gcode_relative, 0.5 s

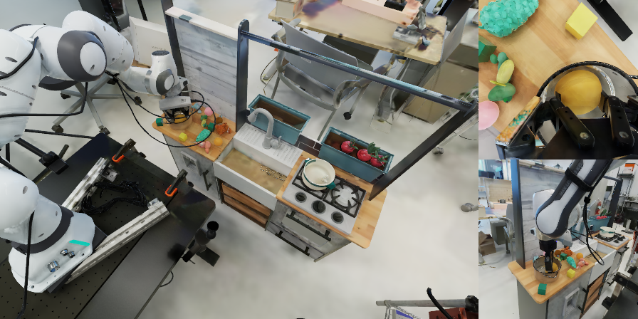R 622 163 30, -8 -12 -99, -74 68 -2, 53. Camera 134 -515 926, 44 29 -85, 56 -83 0

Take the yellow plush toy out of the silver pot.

G91 G1 X0.2 Y1.0 Z8.4 A0.2 B-0.1 C-0.1 S13.5
